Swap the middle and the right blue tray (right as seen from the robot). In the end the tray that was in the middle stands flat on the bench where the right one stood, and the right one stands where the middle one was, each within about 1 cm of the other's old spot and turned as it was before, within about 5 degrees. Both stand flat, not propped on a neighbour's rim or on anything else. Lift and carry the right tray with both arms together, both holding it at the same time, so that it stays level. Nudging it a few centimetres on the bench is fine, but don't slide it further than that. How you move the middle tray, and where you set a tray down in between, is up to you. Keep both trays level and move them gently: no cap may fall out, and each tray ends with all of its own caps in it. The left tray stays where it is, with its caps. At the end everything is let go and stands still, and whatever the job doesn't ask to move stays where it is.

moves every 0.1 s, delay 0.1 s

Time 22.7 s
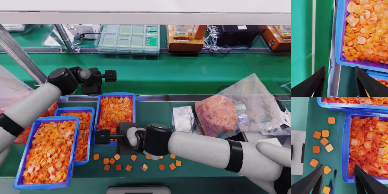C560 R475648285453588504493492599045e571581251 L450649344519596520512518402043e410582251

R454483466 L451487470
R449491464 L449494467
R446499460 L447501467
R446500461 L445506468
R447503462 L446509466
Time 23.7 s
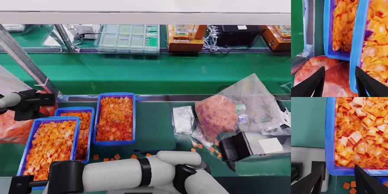C560 R430644254452588505493491599045e528612257 L403644314517597519512517402044e389563220

R489501490 L490503493
R496501494 L498503498
R500501498 L501502499
R500501498 L501502500
R500501498 L502502500
R500501498 L502502500
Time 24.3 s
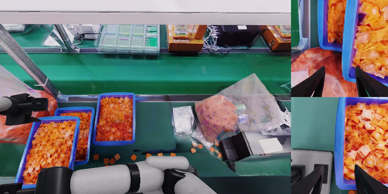C560 R426644251452587504492491599045e522615254 L399645311517597519512517402044e388561218

R501501498 L501502499
R501501498
R500501498
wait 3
R501503499 L501503500
R502506498 L502507499
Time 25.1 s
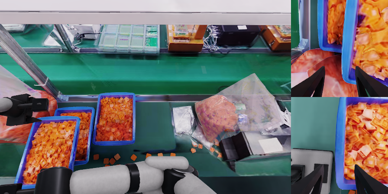C560 R426644250452588504492491599045e522615254 L400645311518597519512517402044e388562218

R503509500 L501509498
R503511501 L501510498
R502511502 L501510500
R501511502 L500510500
R501510503e504504497 L499510500
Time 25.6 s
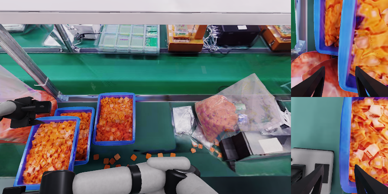C560 R426648249452588503491492599045e524615254 L401650310519596519512517402044e388563218

R502510502e504505496 L499509500
R501509504499500500492 L499507499500500501492
R501508506499499500492 L499506498500500501492
R501504509501500500485 L499503499500500501485
R502502505501501500485e502502499 L499501500500500501485
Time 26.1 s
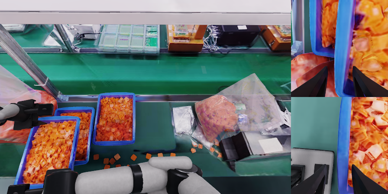C560 R426652250452588502491492599034e525615255 L401653309519596519513517402033e388565219

R501501502500501500485e501504498 L498500500500500501485
R501501500500500500487 L498500500500500501486
R501500501500500500489 L498500501500500501488
R501500501500500500490 L498500500500500501492
R501501501500500500494 L499500500500500501492
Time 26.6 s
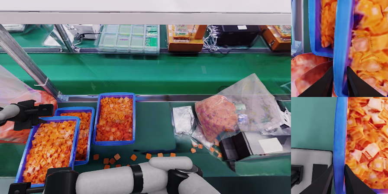C560 R426652251452588504492491599017e525615254 L401653309519596519513517402019e388565219

R501501500499500500494 L499500501500500501492
R501499500499500500494 L498498501
R501498501 L498497500
R501495499 L498493500
R501491499 L498490500
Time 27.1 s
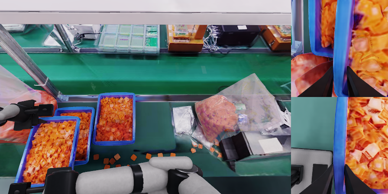C560 R427652251452588504491491599017e525615254 L401653309519596519512517402019e388565219

R500487500 L499488501
R497485501 L497485502
R497485503 L496484502
R496485503 L495483502
R496488503 L495487503
